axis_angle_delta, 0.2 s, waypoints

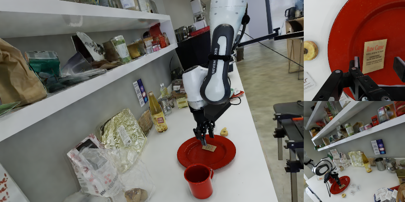R 497 37 51, 0 0 -100, 42 91 0, 56. Camera 332 716 525, 47 -83 -29, -87 -38 -31

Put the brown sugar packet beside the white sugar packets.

position: 0.2 -0.1 -0.1; rotation: -0.56 0.54 0.62 0.3; gripper: 5.6
